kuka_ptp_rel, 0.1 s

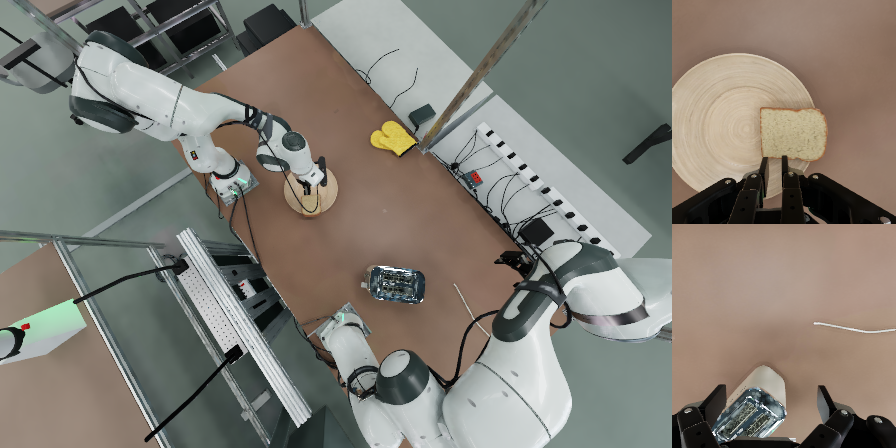R joints -2 6 -4 -88 0 90 -2, 572 -581 432, -5 0 -100, -7 -100 0, 89. L joints -16 -11 -37 -142 -16 133 -12, 259 142 198, -5 -7 -100, -51 -85 8, 17. Camera 160 -191 1094, 11 13 -99, 79 -62 1

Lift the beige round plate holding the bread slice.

L: PTP_REL {A1 -0.62, A2 2.68, A3 -1.71, A4 0.31, A5 1.59, A6 2.50, A7 -2.14}
L: GRIP(8.6)
